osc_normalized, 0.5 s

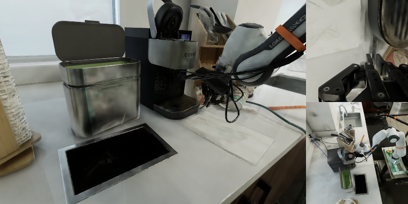R 661 -97 27, 34 -12 -93, 94 2 34, 15. Camera 277 486 319, 74 -53 -41, -57 -82 5

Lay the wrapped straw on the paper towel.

[0.000, 0.001, -0.003, 0.000, 0.000, 0.000, 0.66]
